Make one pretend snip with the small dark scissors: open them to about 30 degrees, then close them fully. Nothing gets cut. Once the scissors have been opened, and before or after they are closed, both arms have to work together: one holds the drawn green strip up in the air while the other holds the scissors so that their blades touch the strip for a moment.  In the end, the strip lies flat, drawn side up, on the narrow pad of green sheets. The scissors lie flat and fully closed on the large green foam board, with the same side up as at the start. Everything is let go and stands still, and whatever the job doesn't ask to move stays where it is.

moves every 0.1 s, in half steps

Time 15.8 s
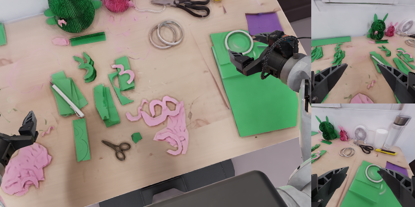C575 R561668338457558569584500553079e590653221 L414669292495559580600498507079e460653178

R483494514492486500493 L499494502492502498500
R468488530484472499493 L501490504485504493500
R453484517485470495489 L504482507487504494495
R440488490487474496492 L508486502495506496495
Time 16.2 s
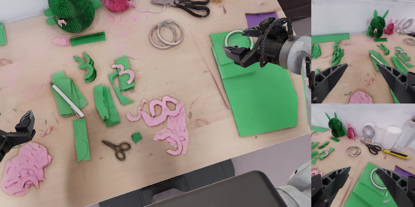C575 R553667340447566553574506567068e599651234 L414667292499566575600495505076e452651178

R458494487492484500500 L506490500492502498500
R467496490494488500500 L504492499489500497500e361388427
R456500474490482499493 L511500491483502495500e356378436
R445502460486476498493 L518508482477504493500e373382455
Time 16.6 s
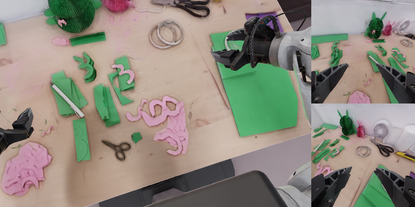C575 R544666336440568542565511575061e606647240 L416664292503568573600492504075e437640171

R450504460484480497500 L519512479479504494500e408406474
R460514454485486487493e608384556 L515512479482502499495e439430488
R455518442486486483493e579398557 L512510483485498502495
R457518443490486484500e547426552 L512506487487498500500
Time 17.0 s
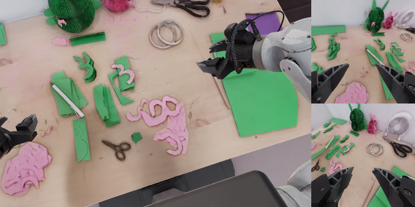C575 R534667327440575529558515580054e623629250 L419666289504576564599490506070e424626169

R457514447494486486492 L514506490487500500500e463458504
R453510448493488488492 L510508488487500502500e463456505
R454506453495490490500 L510508488489498501500
R456506453497490489493e502464561 L510508488489498501495
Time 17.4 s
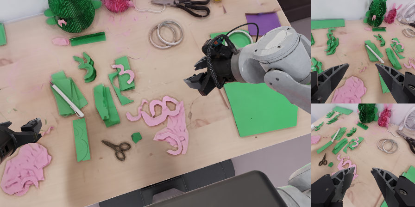C575 R525670316445581521554515583045e625622260 L421668286503582558599490508069e418620170

R452506450498490487493e492470569 L512508489487498500495e471468514
R458506454500490487500 L510508488487498502500e469462514
R455504455500488487492 L508510488487498502500
R451504449497490489493e465502569 L509512490487498502500
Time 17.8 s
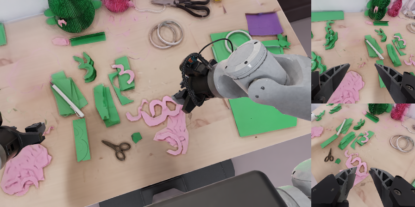C575 R516672305453587516551512585035e621620272 L423670284501587549599492512066e413614173

R455502457501490490500 L511510493489498501500e469456520
R453504454501490490493 L510510495491500502494e466446523
R451508448499490489493 L506516487486500504494
R452506452499490489500 L508514488487498502500
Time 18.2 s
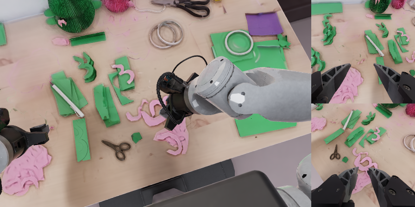C575 R508675295460591513547508588027e610625283 L425672282500591542599494513061e407606178

R452508450498490491492e433516557 L507514492487498502500
R451512449499490489492e427504561 L505518491487496502500e472460537
R460512454500488487500 L502516494489498503500
R456512453502494494500 L502516492487498502495
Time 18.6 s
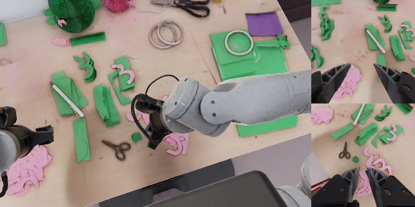C575 R499677285467594510542506591020e596629293 L426675280498594534599496516059e402599185

R454518451505500497500 L502518494487498500495
R459518448505500497500e432506530 L502518494489498501500
R463522449e436496531 L500518494489498501500
R467520465 L502516494489498501500
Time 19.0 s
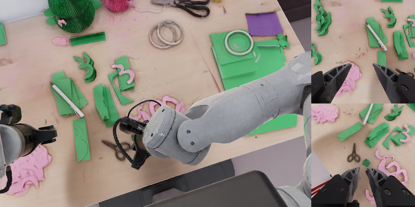C575 R491681275468594512543503590020e583632298 L427679279498596526598498518056e399595192

R474520467504498499500 L499514496489498501500
R480516471e456496516 L499512498491500502500
R487514475e463480524 L496508499
R489512495502500499500 L499506498494498500495
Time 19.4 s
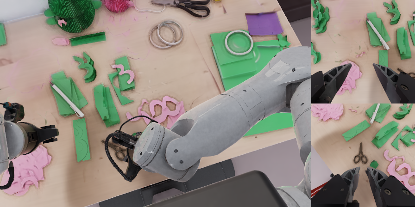C575 R487684270468594513543502590020e575631300 L427680279497598521598499518055e397591198

R491514495 L499506498494498500495
R492514493e476482518 L496506499496500501500
R494512492e476470524 L499506498494498500500
R496508501 L501506498
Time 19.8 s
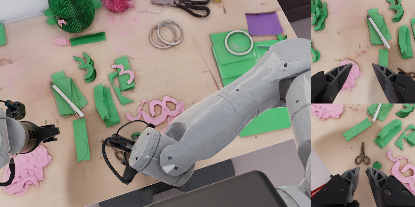C575 R486687269469594514543501590020e571629303 L427681279497598517598500519052e396589201

R496508499 L498504499
R495508496e478476518 L498504499496500499500
R495508494502500499500e472468523 L498504499
R497506503 L498504499496500501500
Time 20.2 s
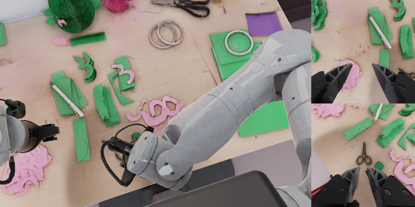C575 R485688267469594514543501590020e568625305 L427682279497599515598500519052e396588203

hold
Re496490505
Re496490505
hold
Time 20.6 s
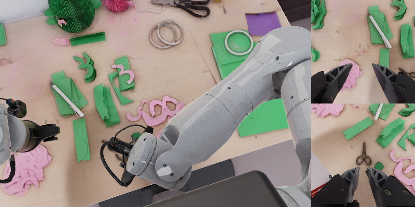C575 R485689268469594515543500590020e567624306 L427682279497599514598500519052e396588204

hold
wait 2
R498502501
R495504503
R493506504e486476512
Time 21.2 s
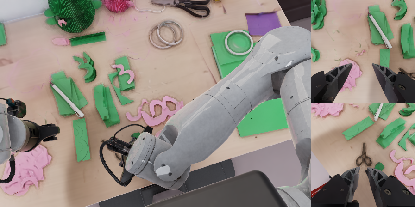C575 R484689268469594514543500590020e566624306 L427682279497599514598500519052e396588204

R493506504e481470515
R493506508
R494506506
R493506504
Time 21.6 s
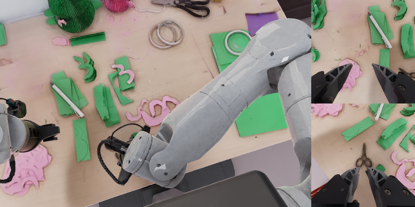C575 R483691269469594515543500590020e563620308 L427682279497599514598500519052e396588204

R493506504e484476512
R493508504e481470513
R493506510
R494506506
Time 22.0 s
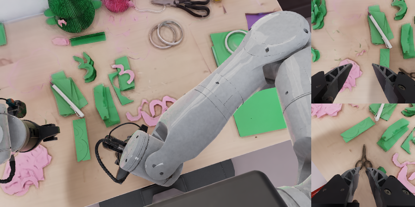C575 R482692269469594515543500590020e560617309 L427682279497599514598500519052e396588204

R493506504
R493508504e488484505
R493508502e488480507
R494506506
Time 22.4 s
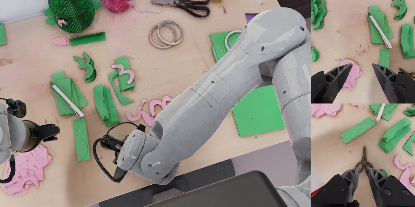C575 R480693270469594515543500590020e558615310 L427682279497599514598500519052e396588204

R494506506
R494506505
R495506503
R498508501e493488504
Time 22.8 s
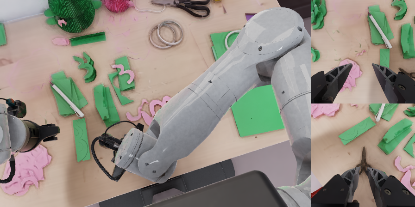C575 R479695270469594515543500590020e557615310 L427682279497599514598500519052e396588204

R500510500e493488504
R501510504
R499510502
R498508499
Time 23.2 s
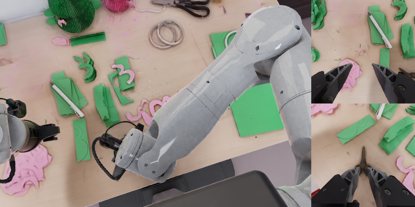C575 R479696271469594515543500590020e556614310 L427682279497599514598500519052e396588204

R499506498
R501506498
R501508498
R501508498
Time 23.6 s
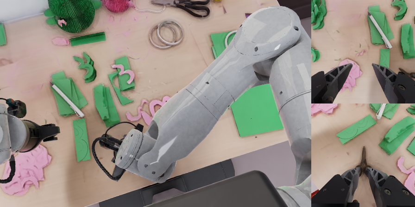C575 R479697271469594515543500590020e556614310 L427682279497599514598500519052e396588204

R500500500
hold
hold
hold
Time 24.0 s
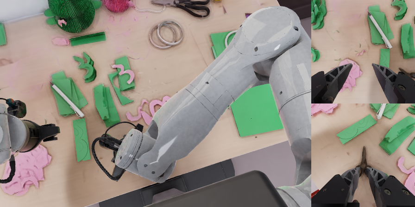C575 R479697271469594515543500590020e556614310 L427682279497599514598500519052e396588204

R500502500500500500516
R500500500500500500516
R500500500500500500518
R500500500500500500511
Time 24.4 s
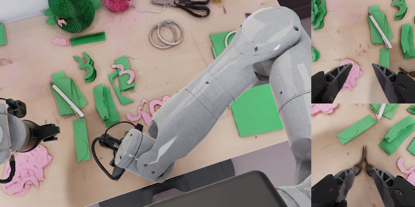C575 R479697271469594515543500590041e556614310 L427682279497599514598500519052e396588204

R501500498500500500506
hold
hold
hold
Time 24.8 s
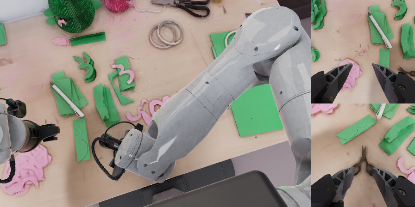C575 R479697271469594515543500590044e556614310 L427682279497599514598500519052e396588204

R500500500500500500508
R500500500500500500508
R500500500500500500505
hold
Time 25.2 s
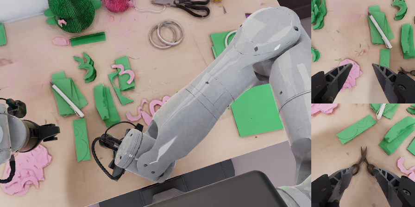C575 R479697271469594515543500590052e556614310 L427682279497599514598500519052e396588204

hold
hold
R500500500500500500460
R500500500500500500460
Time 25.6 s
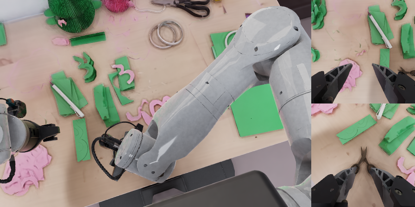C575 R479697271469594515543500590028e556614310 L427682279497599514598500519052e396588204

R500500500500500500462
R500500500500500500481
R500500500500500500489
R500500500500500500489
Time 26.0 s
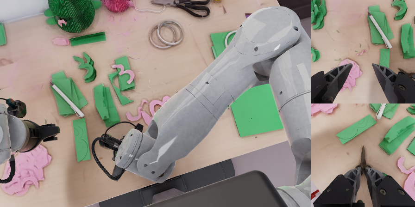C575 R479697271469594515543500590012e556614310 L427682279497599514598500519052e396587205

R500500500500500500489
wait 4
R500478500 L511500499
R500456500 L519502499
R496446522503490511490 L532504499
R494448540504480520490 L536504498
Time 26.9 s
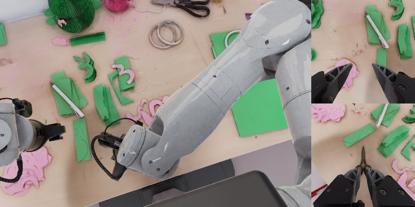C575 R478689272464592513538502593012e560610312 L431683279497599515598500520052e396586208

R502458561505482518490 L535504496
R504466570506486514490 L530504497
R505470575507488512490 L528504498
R503472574504486514490 L527504500
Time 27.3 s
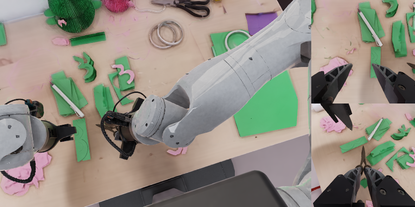C575 R478683284452587509525504597012e575602313 L437684279497599514598500520052e396584213

R503474578504486514490 L528504498
R505476581505488512490e563484486 L528504498
R503478580505488512490e557490484 L528506498
R501478580504490514490 L526506497
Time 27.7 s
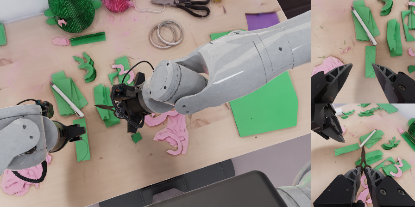C575 R478678298443582504513504599012e587597310 L442685279497599514598500520052e396583219

R503480578505490512490 L526506497
R503480578505488512490 L525508499
R503484572505490512490 L523510499
R504486564503492509490 L520508498
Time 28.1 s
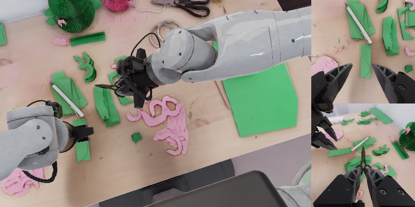C575 R479675311435576500503503600012e592594308 L446686279497599514598500520052e397582225

R504488549502492507490 L516506496
R504490537503496505490e510506495 L511504499
R501492530503496505490e510510495 L509504498e504488514
R499494523502494507490 L506506500e504486514
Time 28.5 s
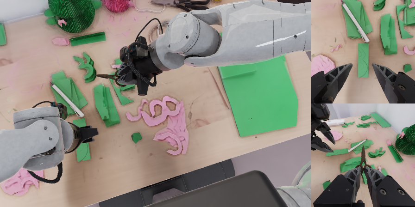C575 R479673317432574497498502600012e594594308 L449688278497599514598500520052e397581228

R501496523502496507490 L502504499
R502498520501496504490 L502504501
R503498518501496502490 L503502503
R502496515501496502490 L502504501
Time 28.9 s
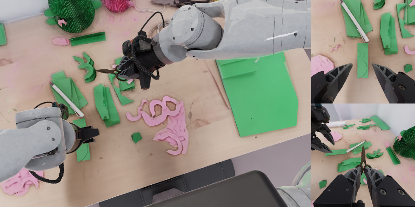C575 R479673320430571495494501600012e594595307 L449688278497599514598501520052e398581229

R500496515501496504490 L502504501
R500496515 L504502501e503488509
R500496513503498503490 L504502501e505488512
R500496508
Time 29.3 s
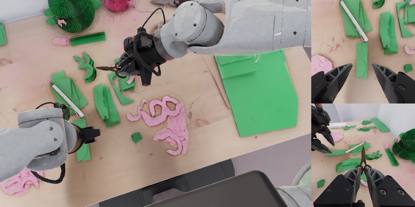C575 R479672322428569494492500600012e594595307 L449689278497599514598500519052e398580231

R502498507
R501498504
R501498504
R501498504
R501498504
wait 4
L500504500
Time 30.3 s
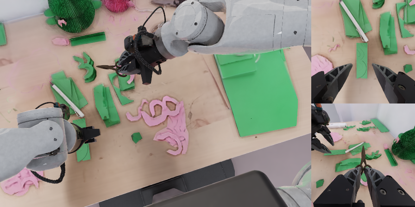C575 R479672323428569495492500600012e594594307 L449689279497599514598500520052e399580231

L500510500
L500512500
L499512498
L499512498
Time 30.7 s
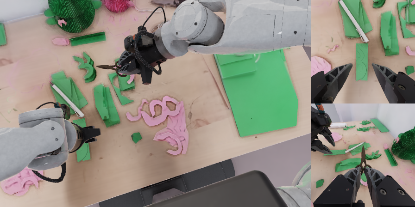C575 R479672323428569495492500600012e594594307 L449691279497599515598500520052e399580232

L501514498
L501514498e506492516
L501512498e507488517
L496510499
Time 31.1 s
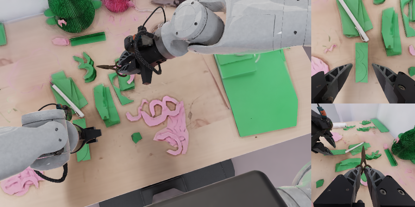C575 R479672323428569495492500600012e594594307 L449693279497599514598500519052e400579235

L498510499
L500510500
L501512496
L501512498
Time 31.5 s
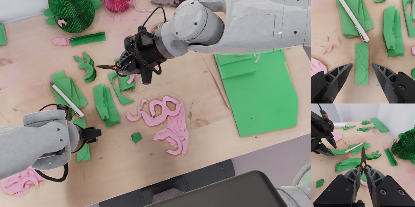C575 R479672323428569495492500600012e594594307 L449695279497599515598500520052e400580236

L501512496e507490517
L501510498e509488517
L496506499
L498506499
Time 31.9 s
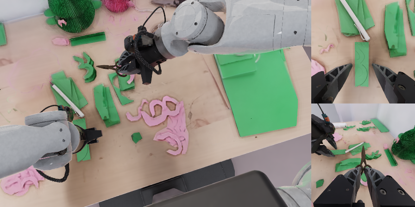C575 R479672323428569495492500600012e594594307 L449697279497599514598500520052e401579239

L501506498
L500500500
hold
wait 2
L500500500500500500478
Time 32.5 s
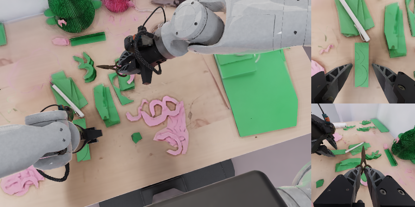C575 R479672323428569495492500600012e594594307 L449697279497599515598500519046e401579239

L500500500500500500478
L500500500500500500489
L500500500500500500495
L500500500500500500495
L500500500500500500495
L500500500500500500505
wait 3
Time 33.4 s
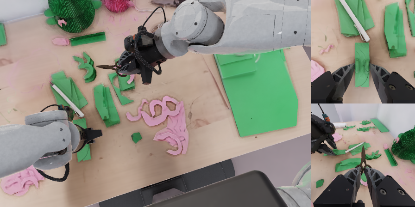C575 R479672323428569495492500600012e594594307 L449697279497599515598500519035e401578238

L503478489
L505456476
L509448497509508498500
L510450522517516499500
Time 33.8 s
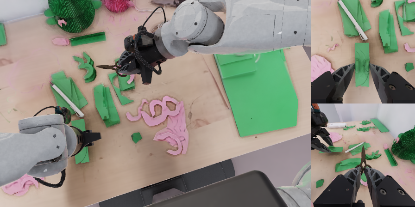C575 R479672323428569495492500600012e594594307 L450689278497598518599500516035e400576233

L516458544518516501500
L521466556516514501500
L521472556513514500500
L517476560513514500500
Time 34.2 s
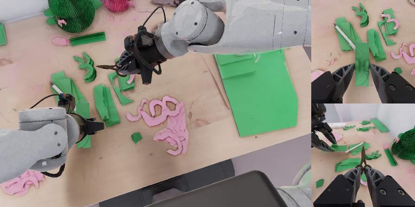C575 R479672323428569495492500600012e594594307 L454682289500596529600499505035e401573234

L520478567515514500500
L517482560514512502500
L520486558513512500500
L520488558513512500500
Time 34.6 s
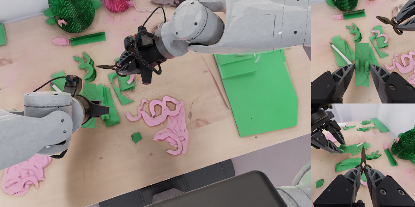C575 R479672323428569495492500600012e594594307 L457679301503593538600499496035e403571240

L515490553510510501500
L513494533506508500500
R496510499 L510496528508508500500
R492518500 L511498526508508500500
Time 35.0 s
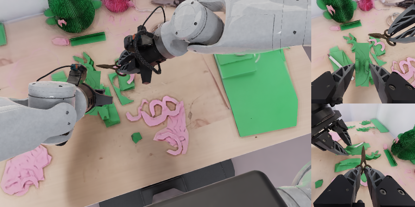C575 R479673324428569495492499600012e594595307 L460677309505590543599500490035e405571243

R491524495 L510498524509508498500
R493520496 L509496519506508500500e499508502
R493516496 L504498514504504499500
R495512496 L503498511
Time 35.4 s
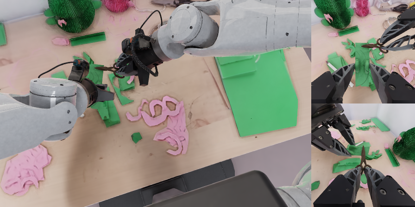C575 R477676323428569495492499600012e592596308 L461677313507588547599500485035e405572244

R499512498 L503500505
R501514498
R499514496
R499514496
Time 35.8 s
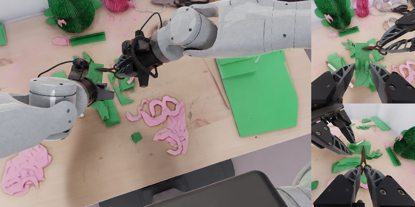C575 R477678323428569495492499600012e591597308 L461677313507588547599500486035e405572244

R499514498
R501510498
R501506496
R499504498
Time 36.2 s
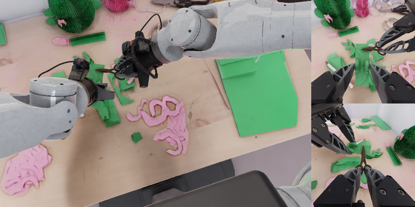C575 R477679323428569495492499600012e591598309 L461677313507588547599500486035e405572244

hold
hold
hold
hold
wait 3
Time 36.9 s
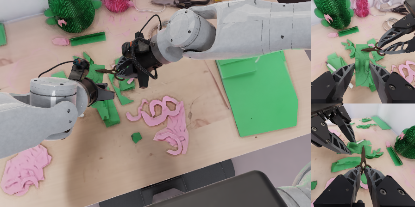C575 R477679323428569495492500600012e592597308 L461677313507588547599500486035e405572244

R525490499499500496490
R551480497501500490490
R565476499503500490490 L501502496498498501500
R568480496502500494490 L502504494496494501500
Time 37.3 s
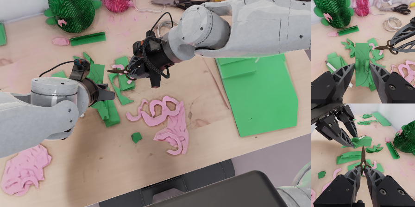C575 R487677322432573495492500600012e598594305 L461677313507589546599500487035e405572245

R573488495500500494490 L502504494496492501500
R573490495500500492490 L502504492494490500500
R570492496502500492490e555500458 L502506492494490500500
R571492494502500494490e556504454 L502506492494492498500
